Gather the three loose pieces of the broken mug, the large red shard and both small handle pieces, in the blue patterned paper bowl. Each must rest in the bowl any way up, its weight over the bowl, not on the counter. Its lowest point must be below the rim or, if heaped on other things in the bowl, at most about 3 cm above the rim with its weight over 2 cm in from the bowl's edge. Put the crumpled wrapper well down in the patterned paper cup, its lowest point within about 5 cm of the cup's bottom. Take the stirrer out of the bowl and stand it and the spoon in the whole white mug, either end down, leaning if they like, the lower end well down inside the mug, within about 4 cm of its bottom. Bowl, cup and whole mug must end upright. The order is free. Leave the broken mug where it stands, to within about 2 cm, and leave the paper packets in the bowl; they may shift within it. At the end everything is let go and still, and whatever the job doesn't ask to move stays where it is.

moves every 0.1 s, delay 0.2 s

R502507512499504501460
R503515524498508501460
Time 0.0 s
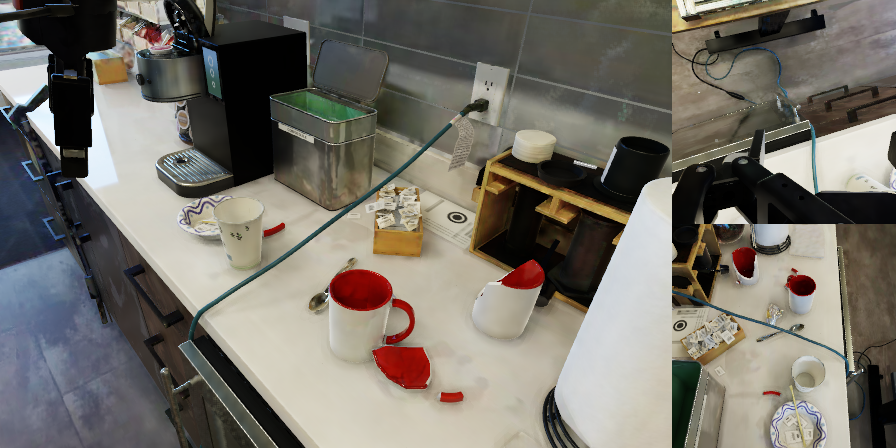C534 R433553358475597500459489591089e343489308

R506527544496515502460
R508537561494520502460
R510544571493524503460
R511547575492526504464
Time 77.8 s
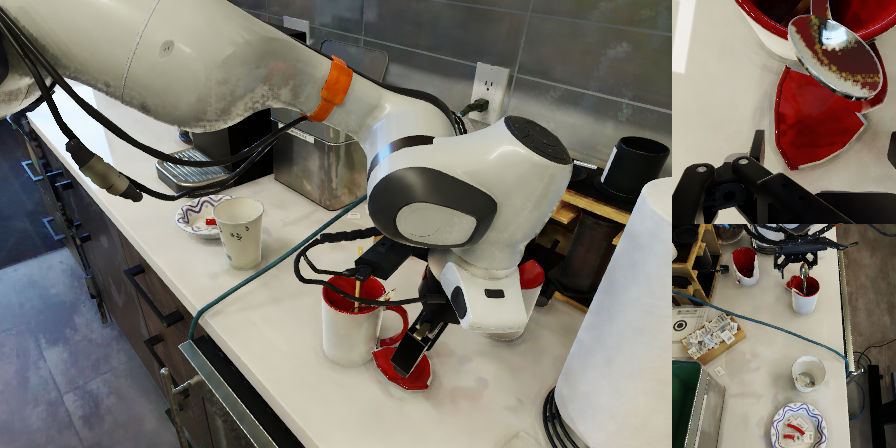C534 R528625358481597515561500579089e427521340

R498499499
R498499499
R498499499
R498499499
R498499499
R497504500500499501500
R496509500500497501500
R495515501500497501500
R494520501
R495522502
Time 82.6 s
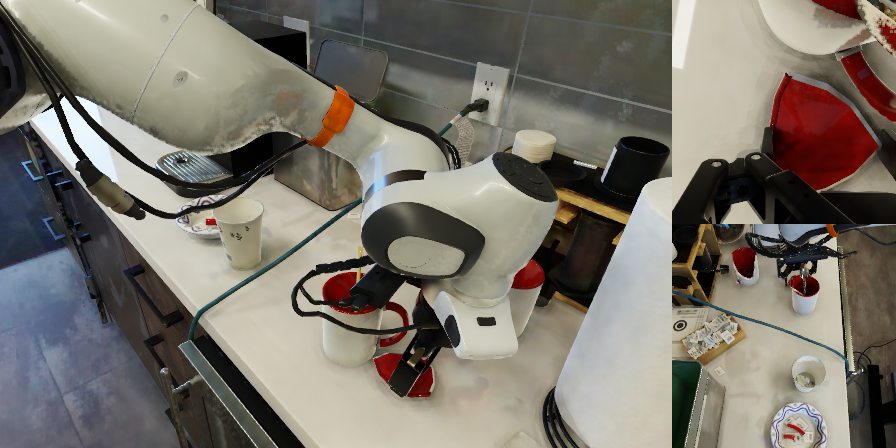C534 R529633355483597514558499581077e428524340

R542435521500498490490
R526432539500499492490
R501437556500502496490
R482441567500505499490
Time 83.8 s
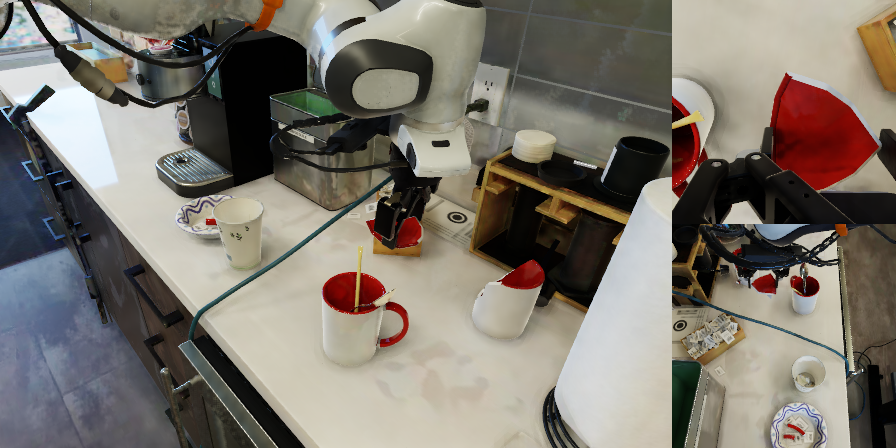C534 R524602400496598519562488578077e415512351

R437487554498509502490
R437489553498508502490
R437493551498509502490
R437496550498509502490
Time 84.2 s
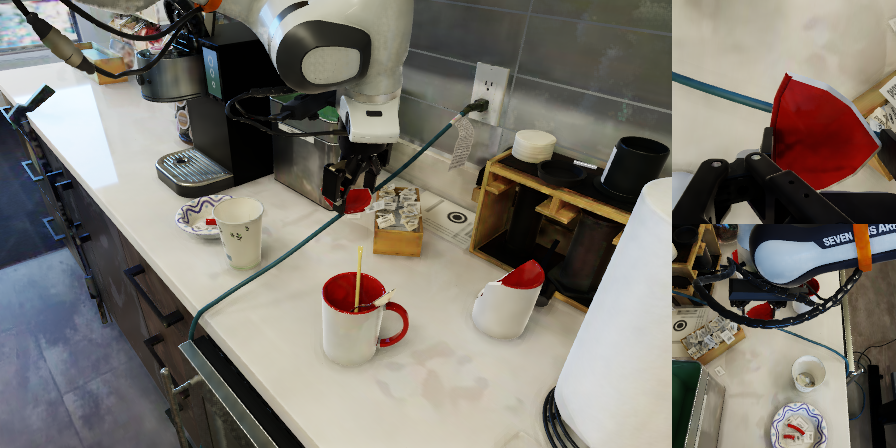C534 R505600420494598519567490574077e406506355

R436500547498509502490
R434503544498509503490
R432507538498509503490
R430510533498509503490
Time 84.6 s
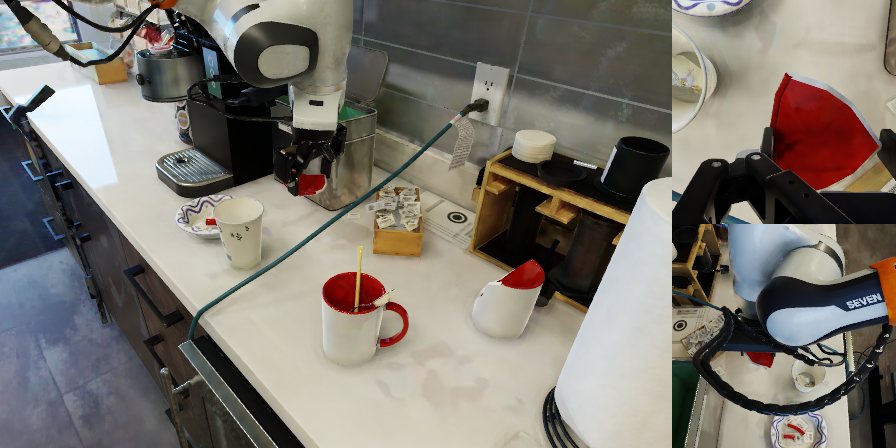C534 R485604438491598520571492570077e398503358

R427514523498510503490
R424517516499510503490
R426520506499510503490
R428521501500510504490
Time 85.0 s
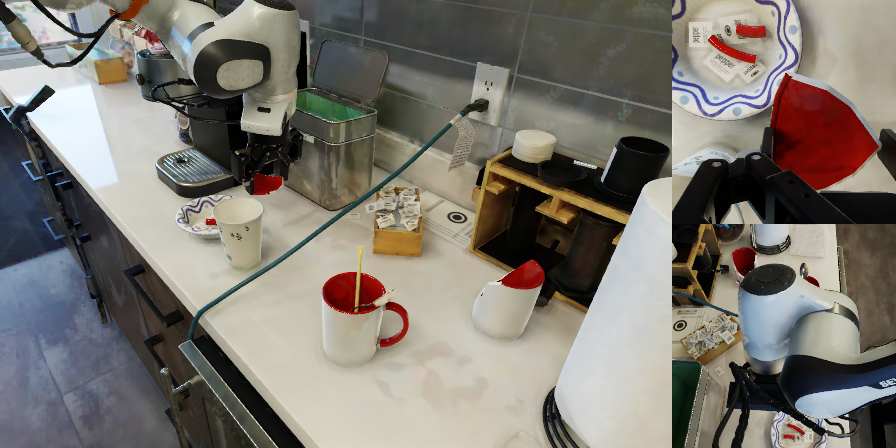C534 R463612449488597519576497565077e393501360

R447519498500508503490
R465517499501506502490
R485510501501505501490
R496505504501504500490
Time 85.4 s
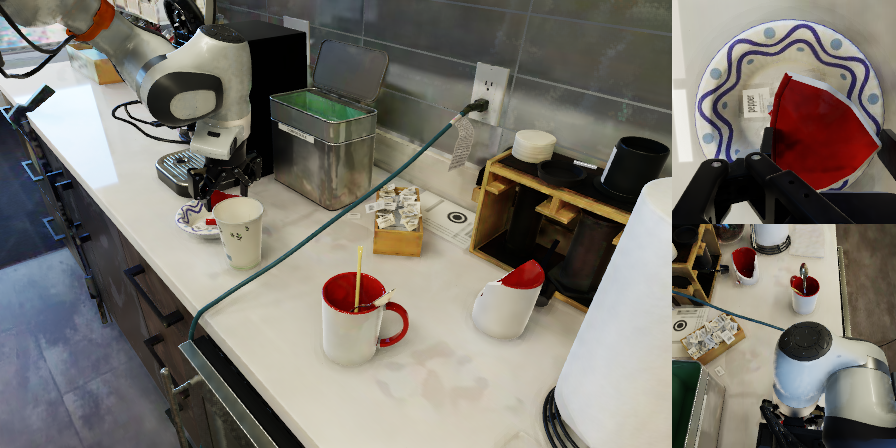C534 R441625450486597518580501560077e387498360

R501497507501504500490
R503493510502503500490
R503491512502503501514
R503490512501502501510
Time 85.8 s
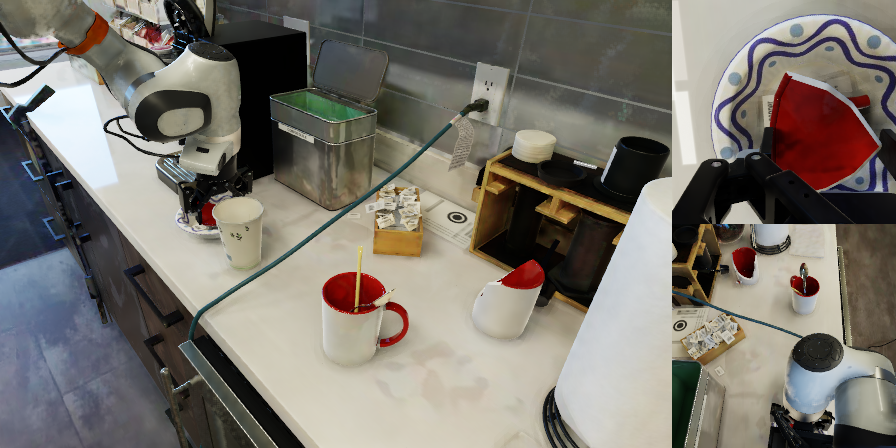C534 R440628448486597518581500559077e387498360

R503490511501502501510
R503490511
R503490511
R502492508
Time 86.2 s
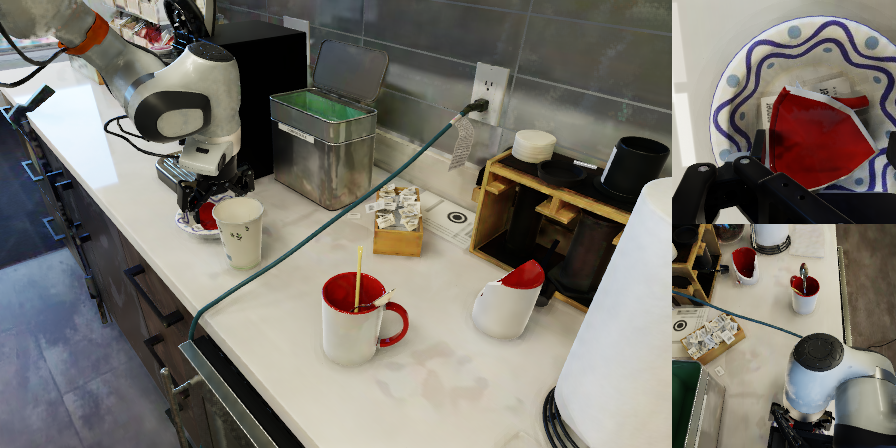C534 R440628448486597519581500558087e387498360

R501495504
hold
R500501497
R500502497
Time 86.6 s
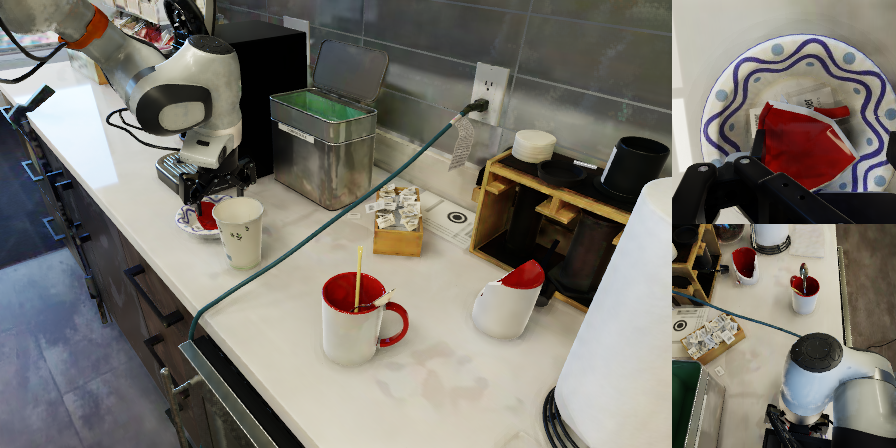C534 R441625451487597521582499557087e387498360

R500502499
hold
hold
hold
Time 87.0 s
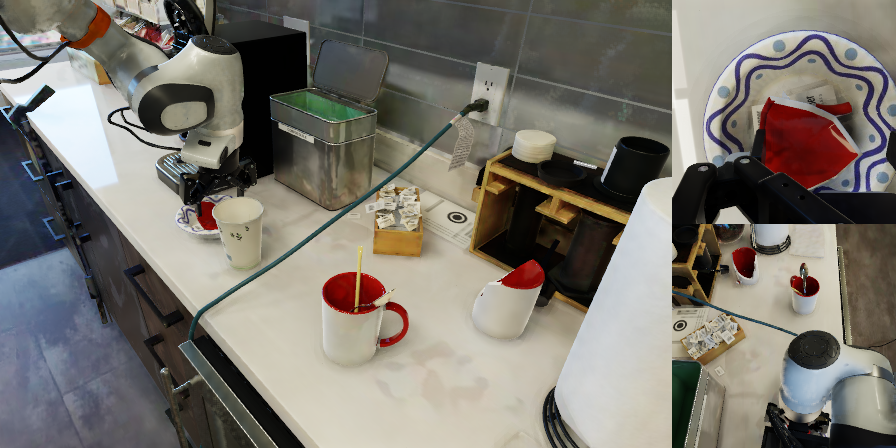C534 R441626451486597520582501557087e387498360

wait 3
R500485499
R500470499
R500449498498500498500
R500432496496500496500
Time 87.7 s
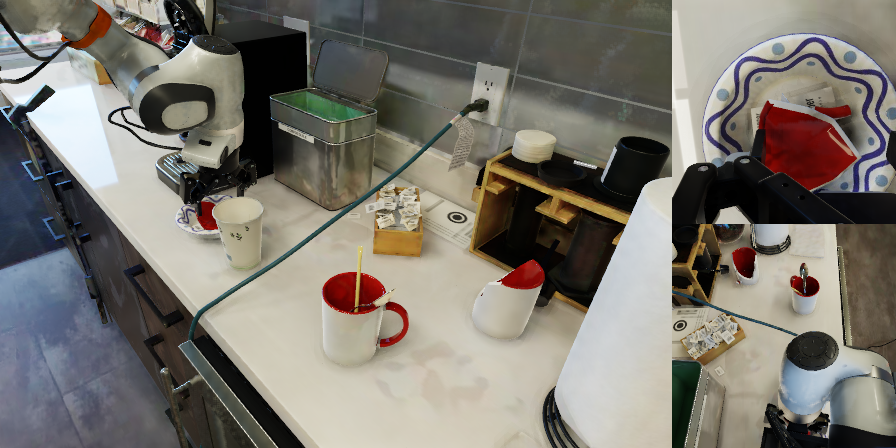C534 R440625451485597520582501557087e387498360

R499433494495500495500
R498441493495501495500
R497464493496501496500
R497483494497501498500
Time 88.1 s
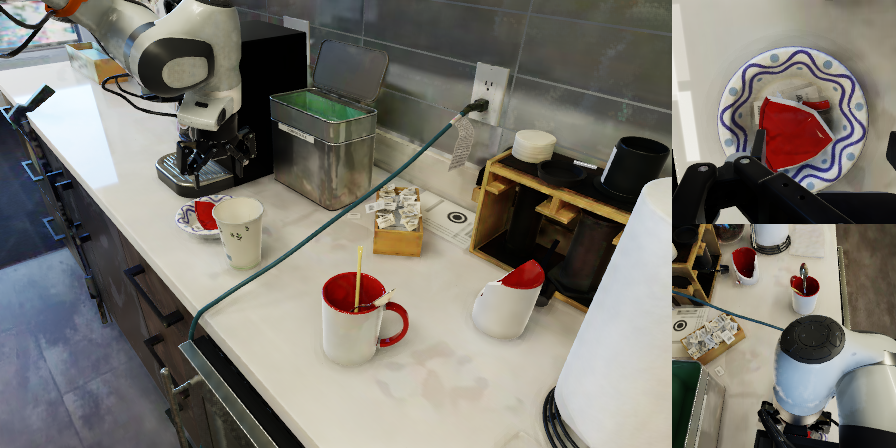C534 R441609452487598517582501558087e384495356

R498496495
R499501496
R499501497
R499501497
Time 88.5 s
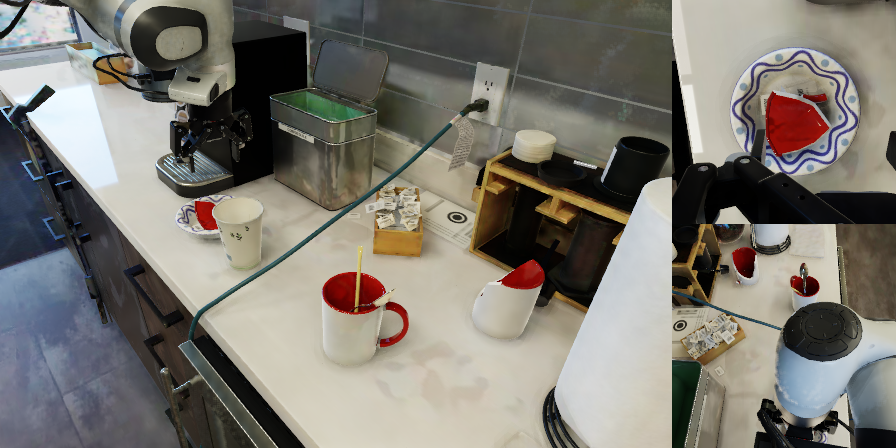C534 R441602451489598515582501557087e382493353

R498500498
R498500498
R498500498
R499500498
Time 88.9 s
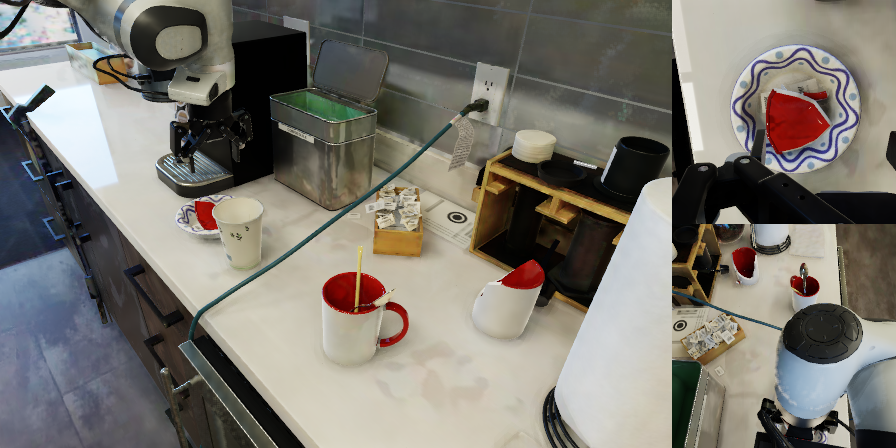C534 R441602451490599514582501557087e381493353

hold
hold
hold
hold
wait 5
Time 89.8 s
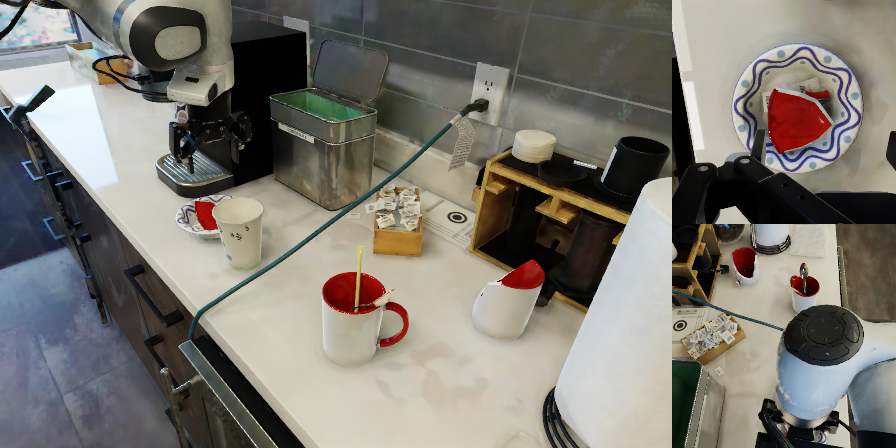C534 R441602451490599513582501557087e381493353

hold
hold
hold
hold
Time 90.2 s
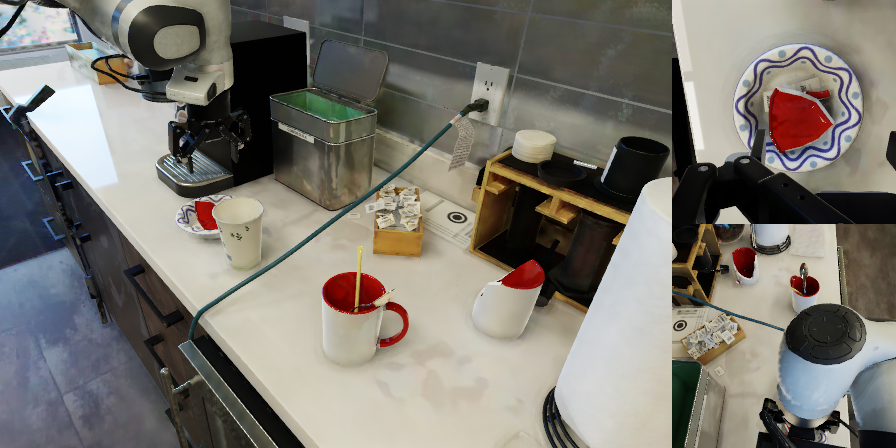C534 R440602450490599514582501557087e381493352

hold
hold
hold
hold
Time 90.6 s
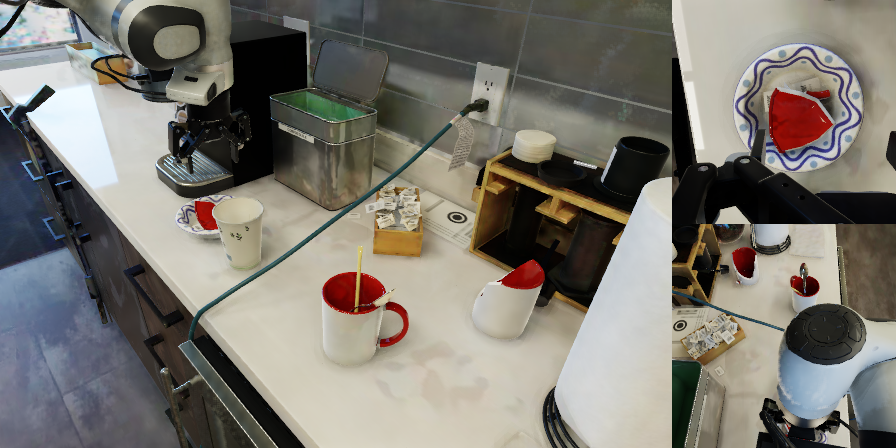C534 R440602450490599513582501557087e381493352

done
